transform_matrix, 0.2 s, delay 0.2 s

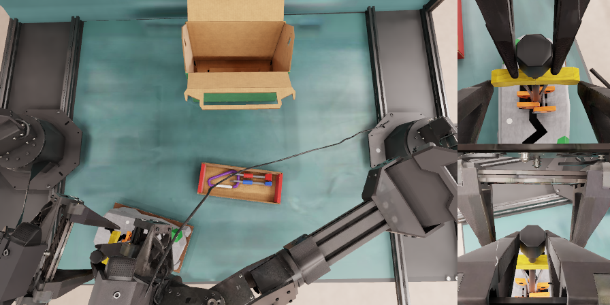R -216 195 249, 22 88 -43, 97 -24 0, 18. L -211 214 204, -19 -71 -67, -96 26 -1, 69. Camera -137 12 681, 19 -2 -98, 0 -100 2
right matrix: 0.106 0.970 0.217 -0.216 0.418 -0.242 0.876 0.195 0.902 -0.002 -0.431 0.249; gripper: 0.018
left matrix: -0.184 -0.964 -0.191 -0.211 -0.648 0.265 -0.714 0.214 0.739 -0.008 -0.673 0.204; gripper: 0.069

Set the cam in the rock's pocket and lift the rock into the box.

right matrix: 0.116 0.969 0.219 -0.214 0.409 -0.247 0.878 0.195 0.905 -0.012 -0.425 0.242; gripper: 0.000
left matrix: -0.184 -0.964 -0.192 -0.211 -0.648 0.265 -0.714 0.214 0.739 -0.007 -0.673 0.204; gripper: 0.070
